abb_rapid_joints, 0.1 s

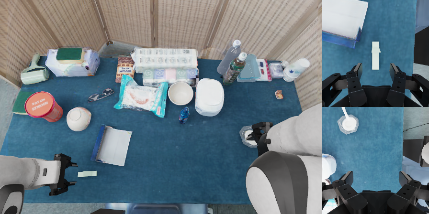R joints 0 -41 0 -154 0 112 46, 325 -247 311, -2 0 -100, -100 1 2, 85. L joints -24 -41 80 -174 49 142 40, 239 340 85, 4 -27 -96, -99 -13 0, 52. Camera 241 13 849, 36 1 -93, 7 -100 1
T_ROB_R: MoveAbsJ [0.1,-40.9,0.5,-154.0,0.4,112.2,45.6], vmax, fine, tool0;
T_ROB_R: g_MoveTo 85.0;
T_ROB_L: MoveAbsJ [-24.3,-40.6,80.2,-174.5,49.4,142.3,40.3], vmax, fine, tool0;
T_ROB_L: g_MoveTo 51.7;

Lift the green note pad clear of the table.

T_ROB_L: MoveAbsJ [-24.2,-40.6,80.1,-174.5,49.4,142.2,40.3], vmax, fine, tool0;
T_ROB_L: g_MoveTo 49.8;
